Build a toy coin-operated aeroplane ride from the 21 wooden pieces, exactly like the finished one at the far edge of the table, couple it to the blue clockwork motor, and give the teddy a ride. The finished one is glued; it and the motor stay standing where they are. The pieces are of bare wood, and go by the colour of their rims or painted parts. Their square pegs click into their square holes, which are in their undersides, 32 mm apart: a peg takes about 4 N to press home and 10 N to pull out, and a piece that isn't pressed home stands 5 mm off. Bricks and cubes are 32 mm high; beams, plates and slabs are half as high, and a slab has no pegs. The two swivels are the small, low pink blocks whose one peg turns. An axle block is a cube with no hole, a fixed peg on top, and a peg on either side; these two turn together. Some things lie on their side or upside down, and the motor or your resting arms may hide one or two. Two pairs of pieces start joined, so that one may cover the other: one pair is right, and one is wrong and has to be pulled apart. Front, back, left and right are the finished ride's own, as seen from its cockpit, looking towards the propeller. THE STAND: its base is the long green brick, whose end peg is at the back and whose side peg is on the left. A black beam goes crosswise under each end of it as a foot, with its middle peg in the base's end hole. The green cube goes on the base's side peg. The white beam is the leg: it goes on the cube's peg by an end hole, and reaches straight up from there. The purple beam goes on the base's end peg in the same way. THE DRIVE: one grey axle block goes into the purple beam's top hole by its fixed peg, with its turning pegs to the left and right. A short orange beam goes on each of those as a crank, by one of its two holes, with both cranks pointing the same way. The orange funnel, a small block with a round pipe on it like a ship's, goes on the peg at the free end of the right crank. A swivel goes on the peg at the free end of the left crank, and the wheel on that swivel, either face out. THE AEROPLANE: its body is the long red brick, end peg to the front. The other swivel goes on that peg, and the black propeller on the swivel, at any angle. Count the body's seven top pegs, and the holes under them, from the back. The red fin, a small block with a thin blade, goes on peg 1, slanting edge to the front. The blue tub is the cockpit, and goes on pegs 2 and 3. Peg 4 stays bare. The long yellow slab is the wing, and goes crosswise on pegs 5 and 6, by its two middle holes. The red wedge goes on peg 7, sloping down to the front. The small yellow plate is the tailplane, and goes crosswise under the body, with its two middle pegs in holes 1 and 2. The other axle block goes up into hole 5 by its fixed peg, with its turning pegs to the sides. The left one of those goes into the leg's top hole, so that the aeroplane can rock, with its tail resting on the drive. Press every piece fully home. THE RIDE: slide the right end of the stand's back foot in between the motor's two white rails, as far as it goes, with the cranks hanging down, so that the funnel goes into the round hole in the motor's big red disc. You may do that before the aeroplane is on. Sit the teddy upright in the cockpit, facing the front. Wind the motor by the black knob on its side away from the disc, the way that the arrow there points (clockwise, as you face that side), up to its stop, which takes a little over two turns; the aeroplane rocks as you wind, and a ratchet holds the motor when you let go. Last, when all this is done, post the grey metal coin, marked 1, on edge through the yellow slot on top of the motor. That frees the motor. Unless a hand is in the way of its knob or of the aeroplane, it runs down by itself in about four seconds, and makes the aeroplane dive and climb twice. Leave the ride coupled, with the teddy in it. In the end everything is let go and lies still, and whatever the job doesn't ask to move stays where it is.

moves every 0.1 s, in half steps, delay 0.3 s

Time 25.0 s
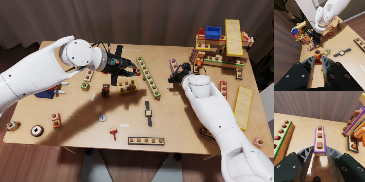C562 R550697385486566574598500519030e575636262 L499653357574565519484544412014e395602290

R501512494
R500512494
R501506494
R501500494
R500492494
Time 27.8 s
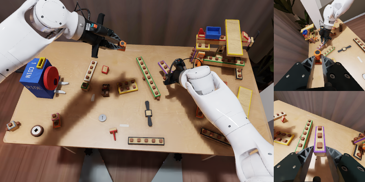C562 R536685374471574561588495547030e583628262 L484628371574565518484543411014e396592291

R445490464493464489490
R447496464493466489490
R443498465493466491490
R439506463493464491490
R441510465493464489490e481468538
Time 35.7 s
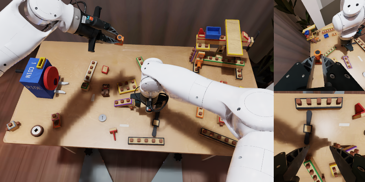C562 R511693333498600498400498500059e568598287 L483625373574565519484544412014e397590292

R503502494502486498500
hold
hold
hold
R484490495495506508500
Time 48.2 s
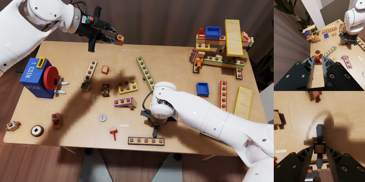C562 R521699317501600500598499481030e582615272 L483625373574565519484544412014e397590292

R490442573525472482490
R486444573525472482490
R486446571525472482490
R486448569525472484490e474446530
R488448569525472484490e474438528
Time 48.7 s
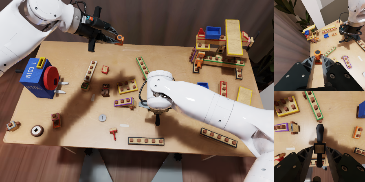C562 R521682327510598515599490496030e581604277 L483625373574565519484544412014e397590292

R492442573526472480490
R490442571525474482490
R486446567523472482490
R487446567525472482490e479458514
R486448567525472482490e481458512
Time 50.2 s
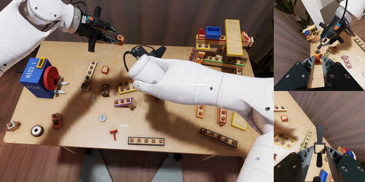C562 R514650373509564576562436546030e572582285 L483625373574565519484544412014e397590292

R533518491493466483490
R537524485491468483490
R537524483491468485490
R537526481491468485490
R539526483491470483490
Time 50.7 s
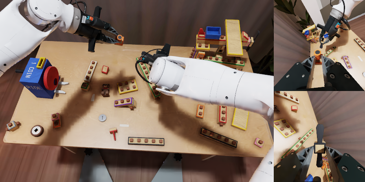C562 R520654374494566575534431564030e576574281 L483625373574565519484544412014e397590292

R537528485489468483490
R537526485489468483490
R537526485491468483490
R533528485491468483490
R535528485491468483490
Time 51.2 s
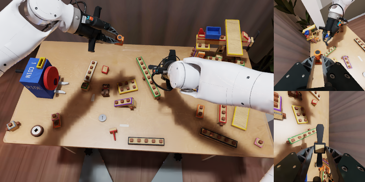C562 R528663368483575564502436576030e579568277 L483625373574565519484544412014e397590292

R533528485491468483490e500502500
R535528485489468483490e500506502
R533532483489468485490
R535532483489468485490
R533534481489468483490
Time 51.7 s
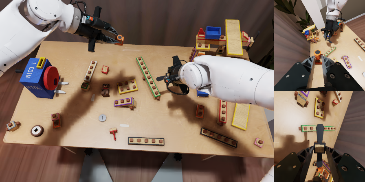C562 R536672362477584549468446578030e578566277 L483625373574565519484544412014e397590292

R533532483491468483490
R531534481489466483490
R533534481489466483490
R533534483489466483490
R533534483489468483490
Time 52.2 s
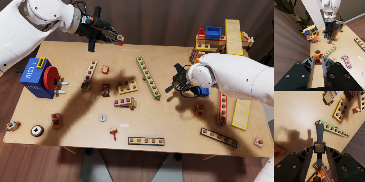C562 R544680357477592533439460568030e576568280 L483625373574565519484544412014e397590292

R531532483489468483490
R529532482489466485490
R529534484491466485490e489526513
R527532484491470485490
R511520491493482493490
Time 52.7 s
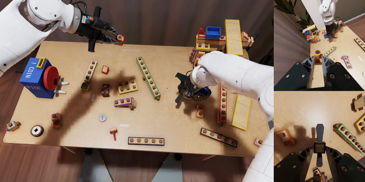C562 R553690350485598514413480546030e571573284 L483625373574565519484544412014e397590292

R510516495495484492490
R513516493495482492490
R511516491493482493490
R510512495496486494490
R504506500498492496490
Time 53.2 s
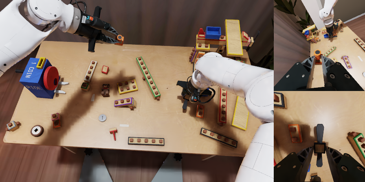C562 R558696347493600506405491530030e568577286 L483625373574565519484544412014e397590292

R504506500498494498490
R504506498498492496490
R506508496498490496490
R506508498498490496490
R506506500498492496490
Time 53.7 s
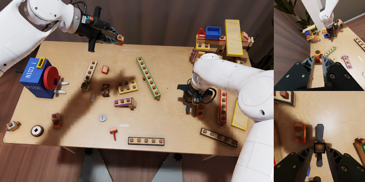C562 R561699345497600501402497520030e566580288 L483625373574565519484544412014e397590292

hold
R496500502
R496498502
R496498502
R496498502
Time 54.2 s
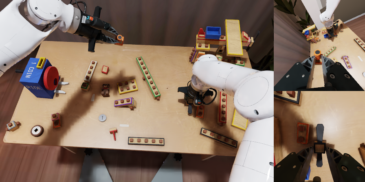C562 R563701344500600499401500514030e565581289 L483625373574565519484544412014e397590292

R496498502
R498498502
R498498504
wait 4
R500508500
R500514500
R498516498502498502490
R498516498
R500512496
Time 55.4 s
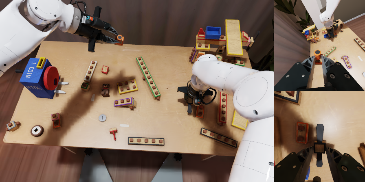C562 R562701345500600499401500514030e565581289 L483625373574565519484544412014e397590292

R502512498
R502512500
R502510498
R500506498
hold
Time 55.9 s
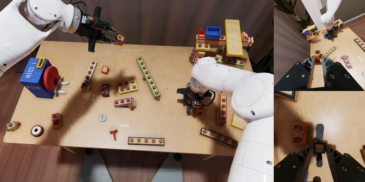C562 R562704345499600501401499513030e565583289 L483625373574565519484544412014e397590292

hold
hold
R500500500500500500520
R500500500500500500520
R500500500500500500517
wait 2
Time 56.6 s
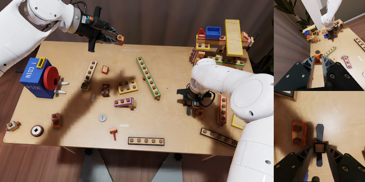C562 R562705345499600500401499513046e565584289 L483625373574565519484544412014e397590292

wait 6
R500470500
R500442500
R483428513504494500511
R464430523508488499511
R444458531510482501506
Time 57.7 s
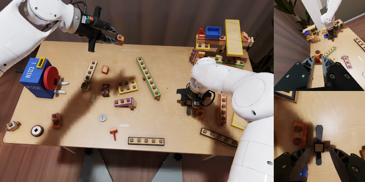C562 R562702344499600500401499513049e565582289 L483625373574565519484544412014e397590292

R437484537510480501500
R432500532510480501500
R453502520508486501500
R453500520506486501500
R444502527508482499500
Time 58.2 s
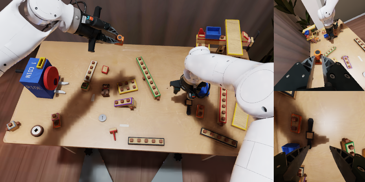C562 R551691351498600508400498500059e562574289 L483625373574565519484544412014e397590292

R429500534510478501500
R451502520506486501500
R456502522508486501500
R450502526510482501500
R444500525508484501500
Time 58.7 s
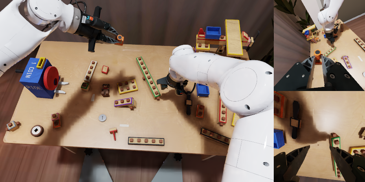C562 R536691359495599515401497484059e555576291 L483625373574565519484544412014e397590292

R455500520506488500500
R475500512504492500500e494512502
R479502510502492500500e498512502
R481502510502494502500
R479500510504494502500
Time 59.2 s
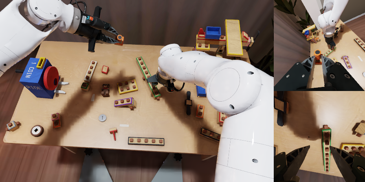C562 R525691364493597521404499471059e550578293 L483625373574565519484544412014e397590292

R483500507504494500500
R484500505
R486500505502496500500
R487500507
R487502507502496500500
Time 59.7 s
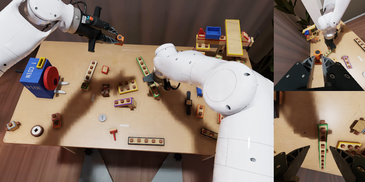C562 R521691366491597523406499467059e549579294 L483625373574565519484544412014e397590292

R490502503
R496500500
hold
hold
hold
